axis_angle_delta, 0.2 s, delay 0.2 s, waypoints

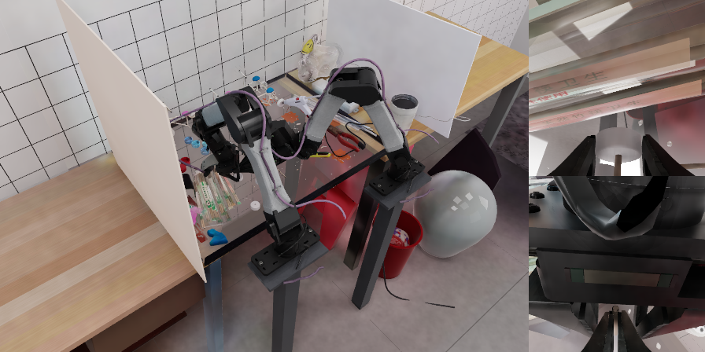R 326 156 45, 50 72 -48, 83 -55 5, 2. L 334 166 16, -22 -28 -93, 82 -58 -2, 29. Camera -520 706 1072, 55 -42 -73, -61 -79 0

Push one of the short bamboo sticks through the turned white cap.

right position: -0.3 -0.1 -0.2; rotation: 0.96 -0.26 0.05 6.4; gripper: 0.0
left position: 0.0 0.0 0.0; rotation: 0.84 -0.54 -0.08 0.1; gripper: 2.6
